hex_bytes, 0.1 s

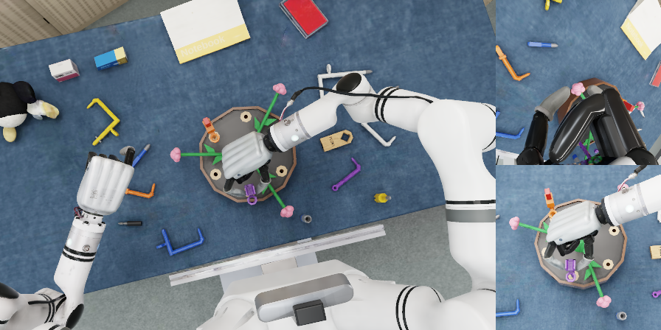R 6 818 23, 19 53 -83, -98 4 -20, 19, tips -20 102 114, -37 120 137, -30 83 79, -44 83 63, -60 81 54. L -267 776 89, 20 88 44, 46 -48 75, 23, tips 17 98 119, 42 120 139, 32 81 77, 43 81 61, 56 86 48. Camera 1008, 0 99 10, 100 0 0

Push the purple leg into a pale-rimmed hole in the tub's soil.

7F87F8805800800800FFF800800800800800800800800800800800800800800800800800800800800800B6B800800800800800800800800800800800800800800800
